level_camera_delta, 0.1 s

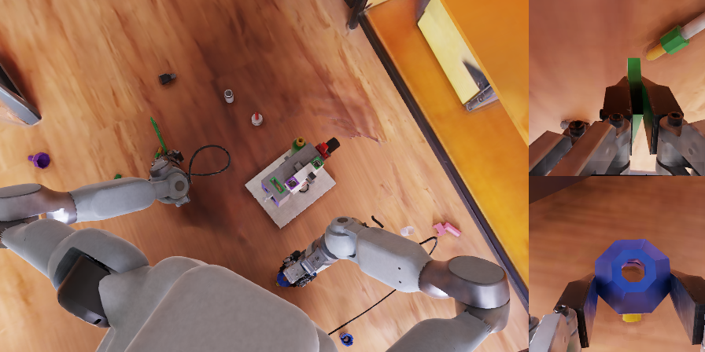R 61 1359 -16, -46 82 -34, -60 -1 80, 46. L -305 1355 371, -22 82 53, -90 4 -44, 8. Camera 1427, 0 98 21, 100 0 0

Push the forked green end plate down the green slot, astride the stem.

R498500504501487500454 L505479482494500490492
